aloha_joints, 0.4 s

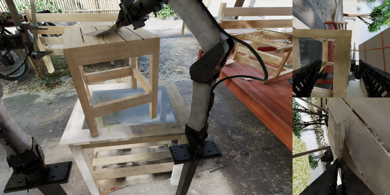R joints 36 95 133 -68 -12 83, 304 -40 463, 56 67 -49, -32 -37 -87, 8. L joints 19 89 91 -37 76 -57, 383 271 393, 50 -85 -14, 8 -11 99, 93. Camera -345 -37 581, 79 -14 -59, -17 -99 0
[0.335, 1.545, 1.590, -0.640, 1.326, -1.002, 0.99, 0.627, 1.656, 2.324, -1.194, -0.206, 1.454, 0.09]

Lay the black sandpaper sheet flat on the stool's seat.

[0.335, 1.545, 1.590, -0.640, 1.326, -1.002, 1.00, 0.629, 1.634, 2.298, -1.177, -0.209, 1.458, 0.00]
